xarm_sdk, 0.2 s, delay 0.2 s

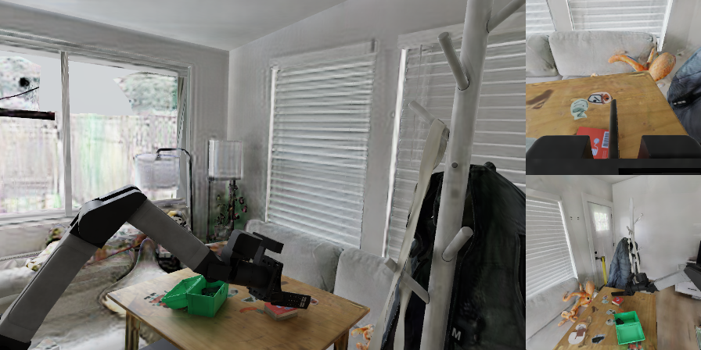R 593 -96 74, 93 2 -37, 1 -100 -2, 10. Camera -14 -719 502, 65 75 -12, 76 -65 5
arm.set_servo_cartesian([593.1, -96.1, 73.6, -176.1, -68.2, -3.1])
arm.set_gripper_position(112)

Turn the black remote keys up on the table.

arm.set_servo_cartesian([615.9, -147.9, 123.0, -247.1, -34.7, 77.4])
arm.set_gripper_position(0)
